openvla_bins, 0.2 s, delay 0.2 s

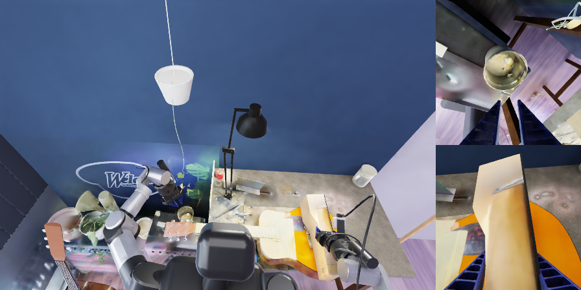R 462 367 963, 4 -17 98, 99 11 -2, 54. L -217 331 1235, 24 65 72, 81 -54 21, 24. Camera 1157, 3 -68 -73

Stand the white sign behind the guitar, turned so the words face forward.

128 129 128 127 129 128 209 128 128 128 128 128 128 57
